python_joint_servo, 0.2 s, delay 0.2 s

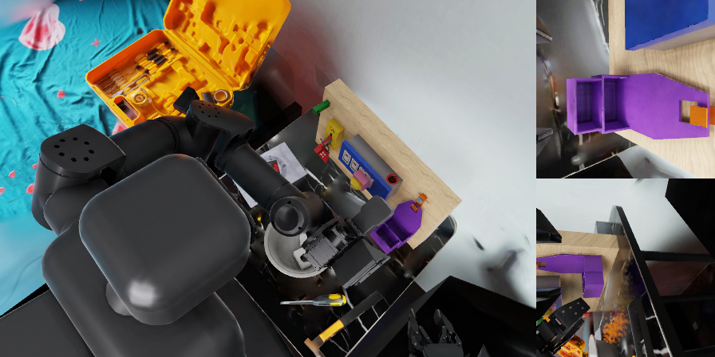R joints -37 -92 85 -113 120 20 -15, 383 -294 131, 59 69 -42, -76 65 -1, 42. L joints -55 15 -91 -100 107 6 81, 432 -92 80, 62 -7 -78, -11 -99 0, 78. Camera 33 -205 1086, 30 34 -89, 75 -66 0
right.servo_j([-0.644, -1.610, 1.491, -1.979, 2.089, 0.351, -0.267])
right.gripper.move(0.042)
left.servo_j([-0.961, 0.257, -1.581, -1.741, 1.871, 0.099, 1.416])
left.gripper.move(0.078)

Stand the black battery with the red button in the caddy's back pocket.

left.servo_j([-1.025, 0.452, -1.553, -1.899, 2.016, 0.216, 1.347])
left.gripper.move(0.079)
